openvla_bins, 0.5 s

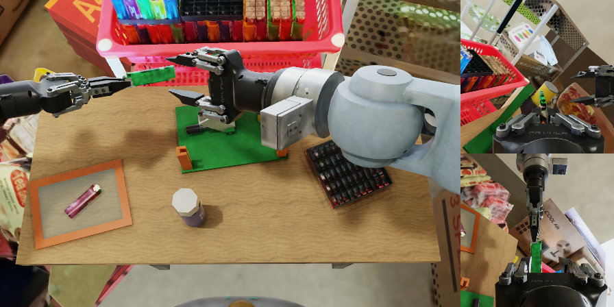R -81 -110 623, -79 -25 57, -5 -89 -46, 45. L -162 -107 669, 93 -21 31, 37 44 -82, 9. Camera 1364, -4 -34 -94

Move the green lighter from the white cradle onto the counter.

111 122 140 131 128 127 109 124 126 120 125 132 123 0
